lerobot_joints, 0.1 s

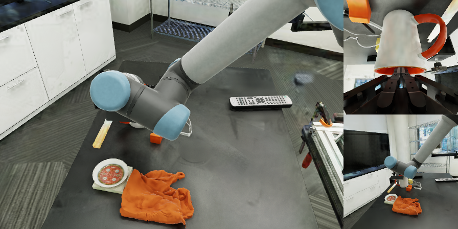R joints -197 -52 101 -159 -144 -115, 616 -251 112, -3 -83 -56, 100 -4 0, 1. Camera 487 404 577, 4 -76 -65, -100 -6 1
{"j1.pos": -196.6, "j2.pos": -52.0, "j3.pos": 101.3, "j4.pos": -159.4, "j5.pos": -143.7, "j6.pos": -114.5, "grip.pos": 1}

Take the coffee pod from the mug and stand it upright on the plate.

{"j1.pos": -196.5, "j2.pos": -51.9, "j3.pos": 101.4, "j4.pos": -159.6, "j5.pos": -143.5, "j6.pos": -114.7, "grip.pos": 0}
